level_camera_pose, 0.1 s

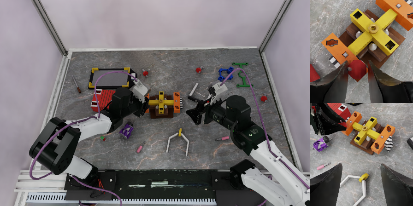R 133 742 407, -64 31 70, 77 28 57, 60. L -68 862 500, 61 46 65, 72 2 -70, 28. Camera 956, -3 86 50, 100 3 0
R533686352436531570577528557060 L483716375561546565572502430028

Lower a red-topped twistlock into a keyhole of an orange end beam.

L482718373560549563572502430026
